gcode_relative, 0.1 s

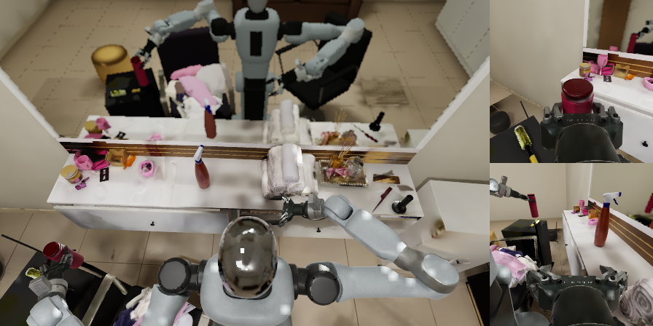R 315 -67 172, 15 88 -45, 99 -17 0, 102. L 107 757 164, 76 49 -42, 54 -84 0, 62. Camera -175 -5 1260, 56 3 -83, 5 -100 -1

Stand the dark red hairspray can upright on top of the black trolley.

T1 G91 G1 X0.0 Y0.0 Z0.0 A0.0 B0.0 C0.0 S101.4
T2 G91 G1 X-20.0 Y22.6 Z-4.1 A0.0 B0.2 C3.6 S21.3
